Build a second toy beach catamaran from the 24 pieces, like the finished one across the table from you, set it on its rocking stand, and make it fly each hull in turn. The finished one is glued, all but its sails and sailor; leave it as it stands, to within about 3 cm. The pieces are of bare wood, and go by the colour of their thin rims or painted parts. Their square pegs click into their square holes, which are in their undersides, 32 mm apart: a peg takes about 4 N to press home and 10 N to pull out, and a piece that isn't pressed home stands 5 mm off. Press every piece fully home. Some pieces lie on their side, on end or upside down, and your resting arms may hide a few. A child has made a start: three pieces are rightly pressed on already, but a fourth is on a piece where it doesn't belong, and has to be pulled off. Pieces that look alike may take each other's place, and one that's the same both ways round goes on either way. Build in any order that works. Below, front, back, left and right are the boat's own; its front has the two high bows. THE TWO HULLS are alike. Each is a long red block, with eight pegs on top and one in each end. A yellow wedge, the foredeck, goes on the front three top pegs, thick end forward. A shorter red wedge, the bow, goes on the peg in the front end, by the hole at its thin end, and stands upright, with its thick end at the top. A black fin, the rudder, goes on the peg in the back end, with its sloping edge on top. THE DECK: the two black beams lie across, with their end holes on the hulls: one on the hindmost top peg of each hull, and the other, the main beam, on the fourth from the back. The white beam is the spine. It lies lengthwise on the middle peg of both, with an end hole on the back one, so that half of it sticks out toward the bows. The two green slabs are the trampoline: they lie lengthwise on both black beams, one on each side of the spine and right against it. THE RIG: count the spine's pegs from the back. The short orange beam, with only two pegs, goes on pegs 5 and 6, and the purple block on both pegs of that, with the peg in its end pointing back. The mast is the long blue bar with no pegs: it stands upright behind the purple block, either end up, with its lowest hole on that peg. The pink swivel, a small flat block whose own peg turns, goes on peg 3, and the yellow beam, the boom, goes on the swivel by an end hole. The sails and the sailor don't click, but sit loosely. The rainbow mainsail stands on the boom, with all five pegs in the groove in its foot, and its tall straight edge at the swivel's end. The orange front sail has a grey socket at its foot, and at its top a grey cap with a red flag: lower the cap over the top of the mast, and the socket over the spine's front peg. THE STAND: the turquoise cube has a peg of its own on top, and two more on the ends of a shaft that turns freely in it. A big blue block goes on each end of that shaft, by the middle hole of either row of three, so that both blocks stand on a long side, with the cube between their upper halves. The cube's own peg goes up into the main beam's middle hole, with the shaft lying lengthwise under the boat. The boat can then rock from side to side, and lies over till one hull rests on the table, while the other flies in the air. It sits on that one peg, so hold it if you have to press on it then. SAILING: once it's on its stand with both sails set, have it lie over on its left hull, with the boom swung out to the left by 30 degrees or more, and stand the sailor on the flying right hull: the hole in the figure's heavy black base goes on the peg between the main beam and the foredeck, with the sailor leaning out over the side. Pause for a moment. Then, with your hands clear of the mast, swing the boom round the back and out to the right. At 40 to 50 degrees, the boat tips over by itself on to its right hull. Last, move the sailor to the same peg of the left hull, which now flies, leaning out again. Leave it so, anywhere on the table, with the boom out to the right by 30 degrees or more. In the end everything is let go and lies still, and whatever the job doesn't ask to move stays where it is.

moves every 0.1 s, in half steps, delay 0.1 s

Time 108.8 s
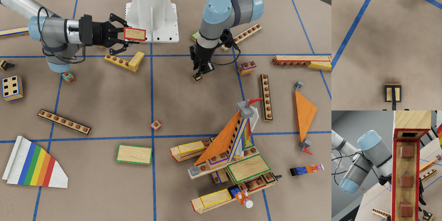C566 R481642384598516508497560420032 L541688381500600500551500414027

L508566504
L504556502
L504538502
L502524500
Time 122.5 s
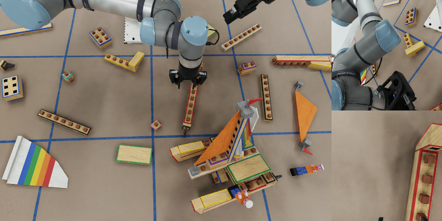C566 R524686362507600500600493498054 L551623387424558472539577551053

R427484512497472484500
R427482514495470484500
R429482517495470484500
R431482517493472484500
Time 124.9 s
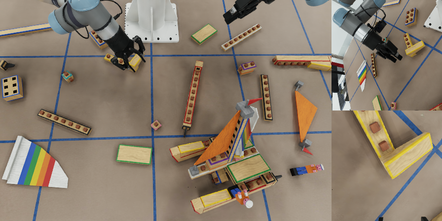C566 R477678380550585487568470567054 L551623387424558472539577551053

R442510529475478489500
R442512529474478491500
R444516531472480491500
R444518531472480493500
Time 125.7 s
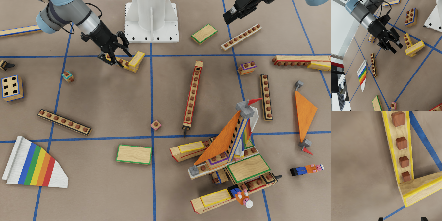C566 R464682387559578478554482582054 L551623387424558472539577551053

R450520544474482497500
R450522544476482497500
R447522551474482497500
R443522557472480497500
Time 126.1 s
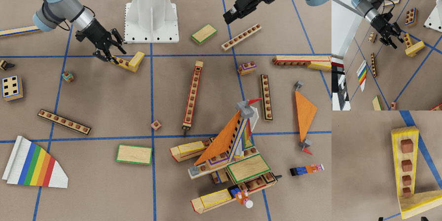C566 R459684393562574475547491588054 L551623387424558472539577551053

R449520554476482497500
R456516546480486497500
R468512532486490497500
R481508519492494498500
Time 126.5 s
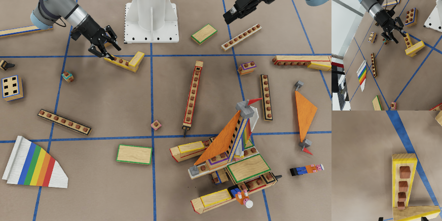C566 R453686399565571472541499591054 L551623387424558472539577551053

R488506509
R494504504
R496504502
R498504500
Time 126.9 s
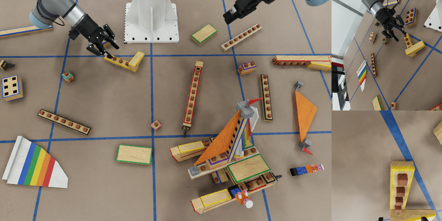C566 R452686400566570472540500592054 L551623387424558472539577551053

R498504500
hold
hold
hold
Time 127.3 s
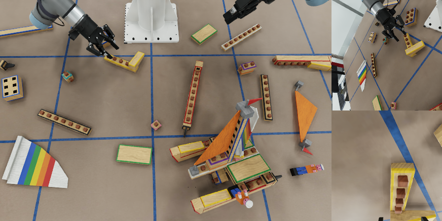C566 R452687400566570472539500592054 L551623387424558472539577551053

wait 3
R506510498
R510524496
R520542491
R531554487
R539560484
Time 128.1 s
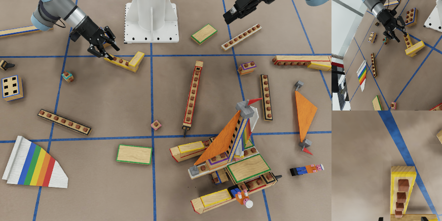C566 R453690400566570472540500592054 L551623387424558472539577551053

R545560482
R541550484
R535540486
R525526489
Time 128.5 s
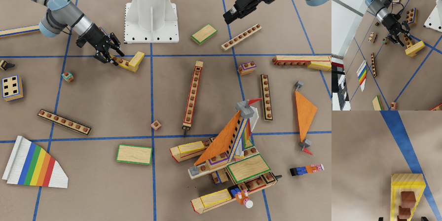C566 R458697398566570472540500592054 L551623387424558472539577551053

R516516493
R510508494
R506502498
R502500498
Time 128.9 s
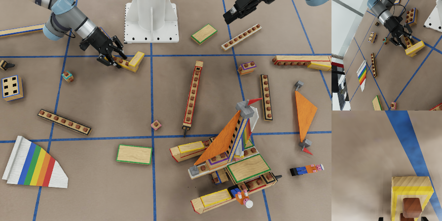C566 R460699397566570472540500592054 L551623387424558472539577551053

hold
hold
hold
R498498500500500502460 L492514496500502496500
R498500500500500502460 L484528491498504492500
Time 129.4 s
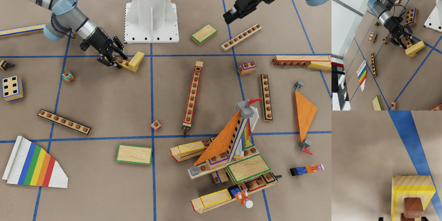C566 R460699397566570472540500592054 L551623387424558472540576551053

R498498502500500502460 L467562480497510484500
L449594471495516476500
R498500502500500500461 L428630462494522466500
R500500500500500500469 L412658454494528458500
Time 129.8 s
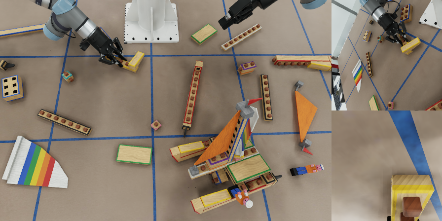C566 R459699397565570472540500592031 L547631384427563474547574548053

R502500500500500500469 L394676451492532452500
R502500500500500500469 L384686452493536448500
L370686458495542444500
L362684465497546442500
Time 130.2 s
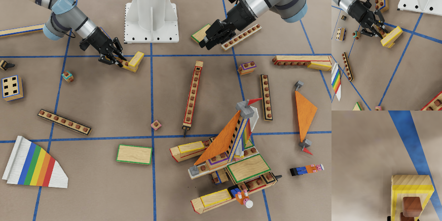C566 R459699397565571472540500592031 L534652378439576481567564538053

L349674477499552440500
L338664486503558438500
L324644503507566436500
L311628519511572436500
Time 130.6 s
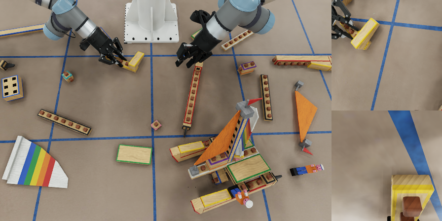C566 R460699397565570472540500592031 L516674375457590492588544520053

L302592540517578437500
L299562558523580439500
L312524571525578443500
L326494580529574449500
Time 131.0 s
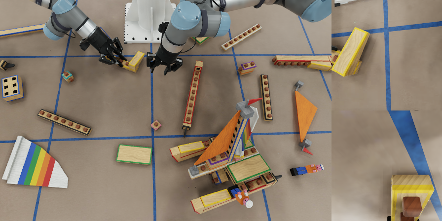C566 R460699397565570472540500592031 L493685379483598508598518492053

L354474577526564457500
L376466572524554465500
L409468558519542475500
L432472545515530481500
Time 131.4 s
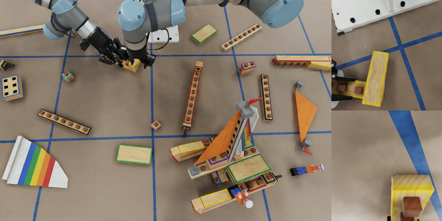C566 R460699397565570472540500592031 L476683387504598520595503468053

L456482530511520489500
L473488519506512494500
L483494511504506496500
L492496508
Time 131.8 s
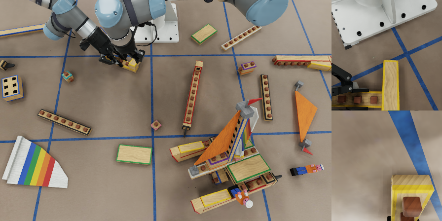C566 R460699397565570472540500592031 L471681390510597524592500461053

L494498506
L496498504
L496498504
hold
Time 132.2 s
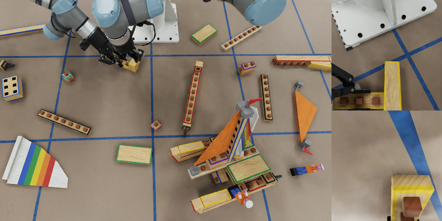C566 R460699397565570472540500592031 L470681391511596524592500460053

hold
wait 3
L504512504
L507524512
L511542521
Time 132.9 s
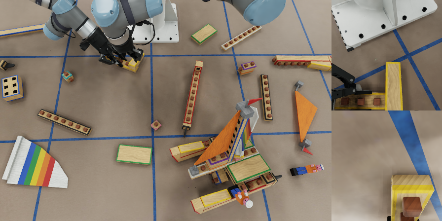C566 R460699397565570472540500592031 L470681391511596524592500460053

L517560527
L517570527
L517576525
L513566521
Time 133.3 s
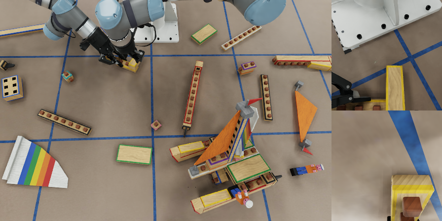C566 R460699397565570472540500592031 L471688395511596524592500460053

L511556515
L510538508
L508526504
L506516502
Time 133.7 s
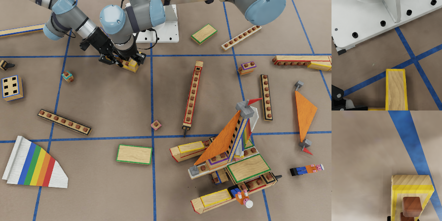C566 R460699397565570472540500592031 L472693396511596524592500460053

L504510500
L504506500
L504504500
L504504500
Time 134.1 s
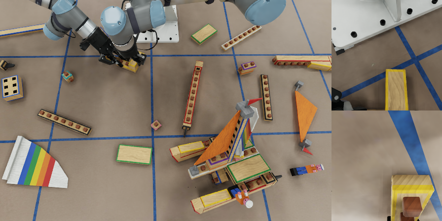C566 R460699397565570472540500592031 L473694396511596524592500460053

hold
hold
hold
hold
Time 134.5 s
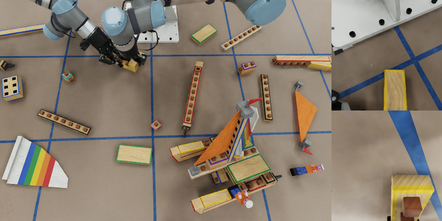C566 R460699397565570472540500592031 L473695396511596524592500460053

hold
L498498500500500502460
L498498500500500502460
L498498500500500502460
hold
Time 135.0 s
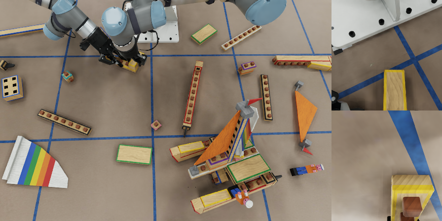C566 R460699397565570472540500592031 L473695396511596524592500460040

L500498500500500500460
L500498500500500500468
L500498498500500500468
L500496498500500500468
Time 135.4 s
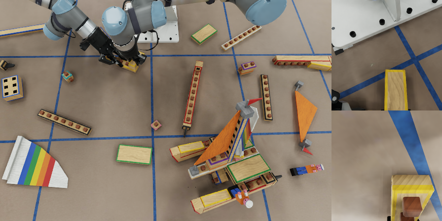C566 R460699397565570472540500592031 L473694397510597524592500460032

L500494498
L500494498
L500492498
L500490498
L500488498
L500486498
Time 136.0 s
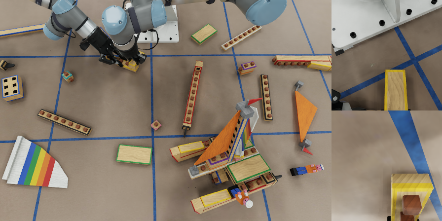C566 R460699397565570472539500592031 L473694397510597524592500460032

R498504500 L500480498
R498506500 L498476498
R496506500 L498470498
R494508502 L498466498
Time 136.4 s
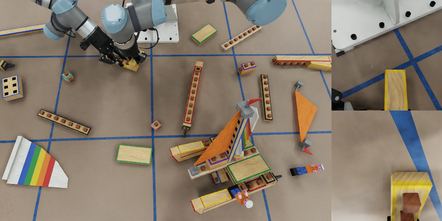C566 R461698397566570472539500592031 L473692397511596524592500460032

R494510502 L498466498
R492514502 L496468498
R490516502 L496476496
R490518502 L496482496
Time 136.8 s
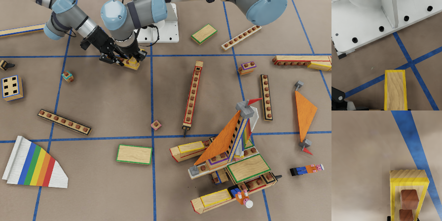C566 R461697397567569472540500592032 L474689397511596524592500460032

R488518501 L494486496
R488518501 L494490496
R490516502 L494490496
R490516502 L494492496
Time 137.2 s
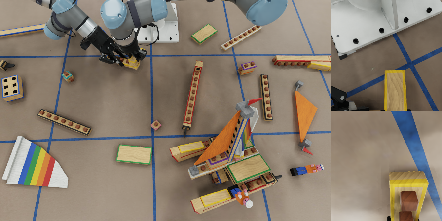C566 R461697397567569472540500592032 L474688397511596524592500460032

R490516502 L496492496
R490516502 L496492496
R490516502 L494492496496500496490
R490516502 L492494496494500490490
R490516502 L490494496493500484490
R490516502 L488496497491500480490
R490514504 L486498499491500480490
R496504502 L490500500491500480490
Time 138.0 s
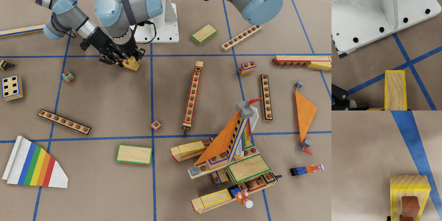C566 R460699397565570471540500592032 L472687396518596521591491460032

L492502502493500484490
L494500500496500490490
L496500500498500494490
hold
